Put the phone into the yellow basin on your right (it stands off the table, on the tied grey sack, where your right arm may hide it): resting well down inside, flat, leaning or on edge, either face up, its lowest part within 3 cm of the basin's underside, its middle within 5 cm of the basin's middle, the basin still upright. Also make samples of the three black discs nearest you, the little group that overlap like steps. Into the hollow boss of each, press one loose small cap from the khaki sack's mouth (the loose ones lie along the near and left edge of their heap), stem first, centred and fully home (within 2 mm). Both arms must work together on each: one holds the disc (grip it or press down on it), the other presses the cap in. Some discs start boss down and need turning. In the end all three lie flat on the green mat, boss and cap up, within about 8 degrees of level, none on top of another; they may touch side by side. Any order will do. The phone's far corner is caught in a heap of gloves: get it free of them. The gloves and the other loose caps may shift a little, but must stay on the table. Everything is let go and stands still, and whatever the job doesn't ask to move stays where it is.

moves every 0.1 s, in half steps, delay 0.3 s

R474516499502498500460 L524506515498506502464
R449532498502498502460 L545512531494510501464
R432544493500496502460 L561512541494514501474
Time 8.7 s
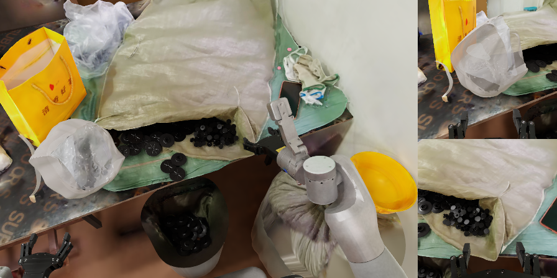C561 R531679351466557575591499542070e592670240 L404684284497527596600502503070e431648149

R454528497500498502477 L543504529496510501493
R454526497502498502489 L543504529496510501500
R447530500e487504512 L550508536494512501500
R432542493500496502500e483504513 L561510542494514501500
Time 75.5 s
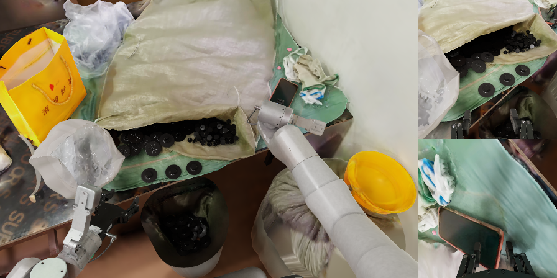C561 R557715397526577559468564430039e568657285 L443689310527550582595500468062e394640185

R508500512
R509486508504502499500
R511472504511502498500
R507464503513500496500
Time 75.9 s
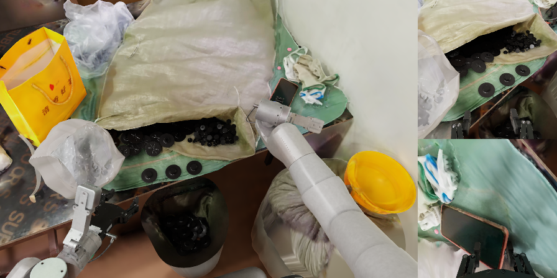C561 R557715399526577559468564430040e567656286 L443689310527550582595500468062e394640185

R506464503513500496500
R505456507517500495500
R506448511519500496500
R506448511519500498500
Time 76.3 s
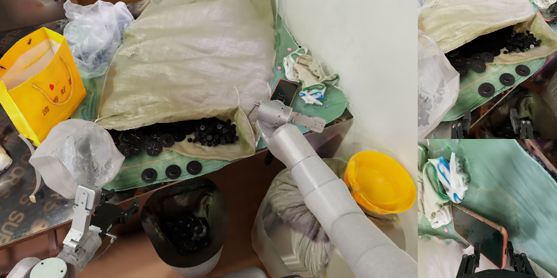C561 R558709399528572564469569435040e569657284 L443689310527550582595500468062e394640185

R509446514517500497500e497512485
R511450516515500499500e494508491
R507456518512502502500
R506480520508500500500
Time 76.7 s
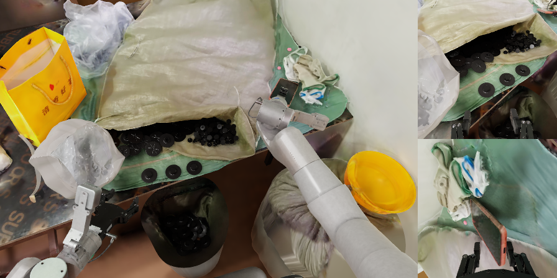C561 R560699402530563572471578444040e570659282 L443689310527550582595500468062e394640185

R506496520
R505508515
R502502511
R502500511
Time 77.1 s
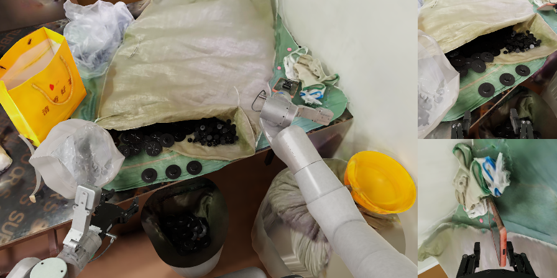C561 R561695405530559575471581449040e570659282 L443689310527550582595500468062e394640185

R502502513
R504504513
R504504513
R502500509
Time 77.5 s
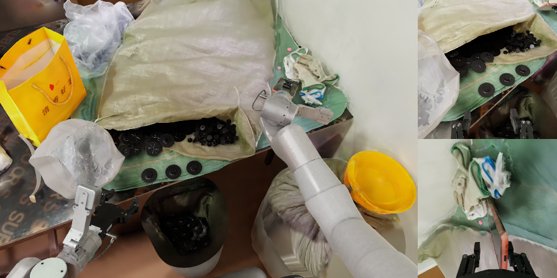C561 R562697406530559575471581449040e568659283 L443689310527550582595500468062e394640185

R499496506500500500460
R499494504502500500460
R499494504502500500471
R498496502502500500490
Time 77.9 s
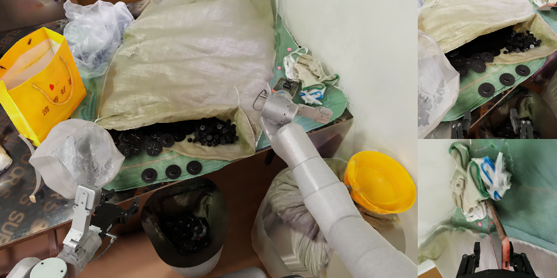C561 R562698408530559575471580448029e568658283 L443689310527550582595500468062e394640185

R498496502500500500490
R498498502500500500490
hold
hold
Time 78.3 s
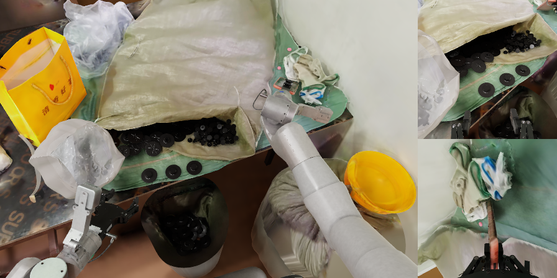C561 R562698408530559575471581449010e568658283 L443689310527550582595500468062e394640185

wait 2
R495476485
R490456469
R491444464
R496448460
R516464450500498498490
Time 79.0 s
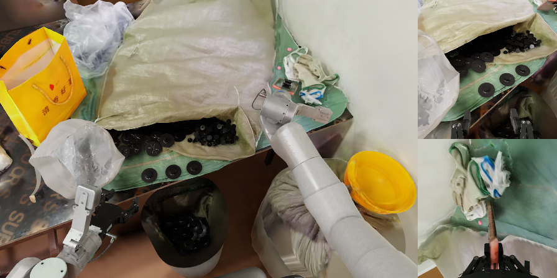C561 R561694405530559575470580448010e570659282 L443689310527550582595500468062e394640185

R534476441500494498490e546528450
R543490445e539528448
R543498445498496500490
R544498441498494498490
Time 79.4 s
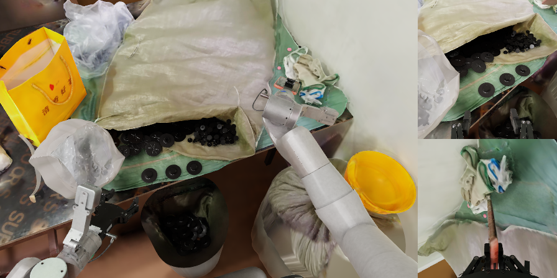C561 R562685396528559576472580448010e577661277 L443689310527550582595500468062e394640185

R553492439498496498490
R537498458
R537496458498496498490e529510457
R541496447498494498490e535508444
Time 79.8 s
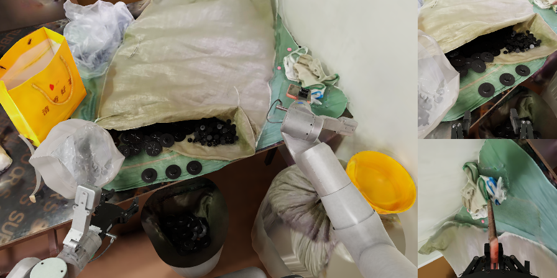C561 R570684385526560576473580446010e586665267 L443689310527550582595500468062e394640185

R553496437498496498490
R537502456
R537498458498496498490
R541496449498494498490
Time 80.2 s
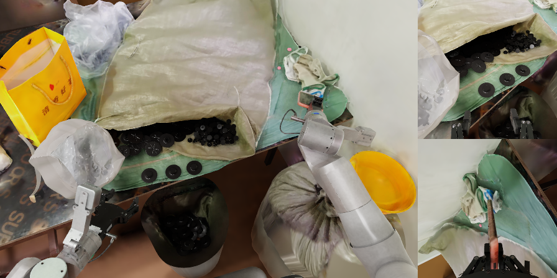C561 R577683376524560576475579445010e593666258 L443689310527550582595500468062e394640185

R553492439499496496490
R537498456
R535498456496496497490
R541496447496494497490
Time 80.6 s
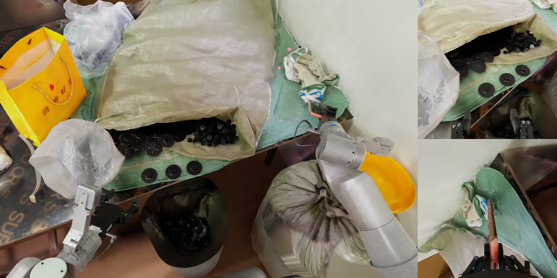C561 R583682368522561576477579444010e600665250 L443689310527550582595500468062e394640185

R553492439499496496490
R535500456
R533500456496496497490
R539496446496494499490
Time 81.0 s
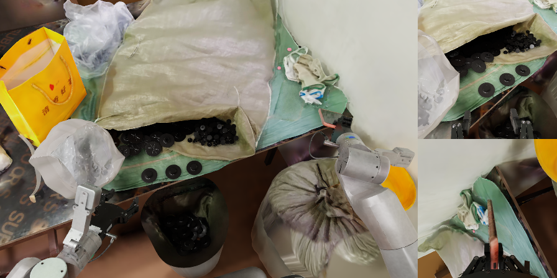C561 R590680359520561576480579442010e606663239 L443689310527550582595500468062e394640185

R553492437498496498490
R535500456
R535502454496498497490
R539496446496494497490
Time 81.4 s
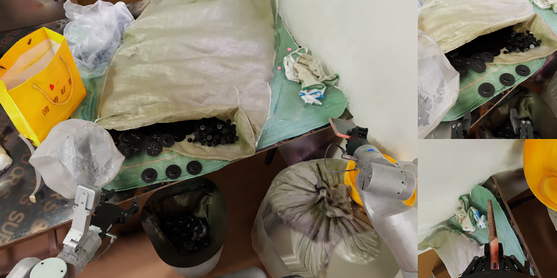C561 R598679349517562577483578440010e609659226 L443689310527550582595500468062e394640185

R551494437
R535500456498498500490
R535502454498498500490
R541498447498496498490
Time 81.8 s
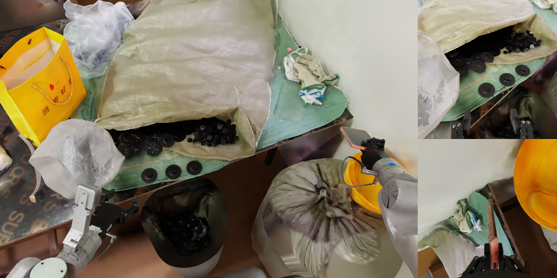C561 R604678341516563576485578439010e610656215 L443689310527550582595500468062e394640185

R551498437496496497490e462488433
R549512436496496497490e451494437
R549522438496500499490
R533522457
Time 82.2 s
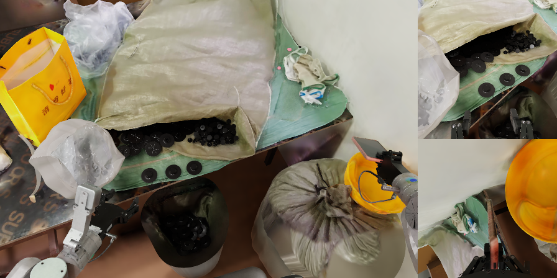C561 R611677332513563576488578438010e607653204 L443689310527550582595500468062e394640185

R526530470e463506479
R516536479e458514484
R516538479
R509522487
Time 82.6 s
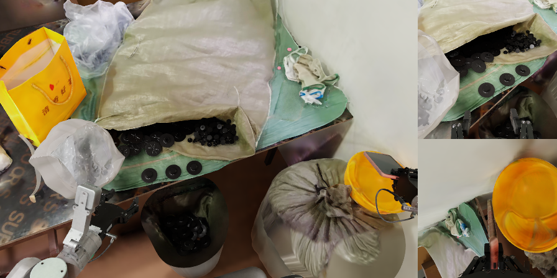C561 R619681322512564575490576436010e599652194 L443689310527550582595500468062e394640185

R508520489
R508520491
R508524489e485504493
R506520491e485504495
